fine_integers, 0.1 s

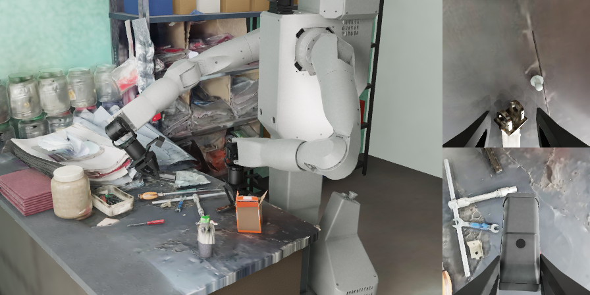R 604 108 171, -57 22 -79, 39 92 -3, 34. L 319 136 24, 1 1 -100, -6 100 1, 42. Camera 963 1763 885, -32 -88 -34, -94 34 0
60414,10827,17145,-5033,-24371,-1318,3446,31888,13577,2392,-983,31284,93,4244

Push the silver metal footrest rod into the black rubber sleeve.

60414,10827,17145,-5042,-24369,-1315,0,31400,13367,1967,-946,31387,88,0
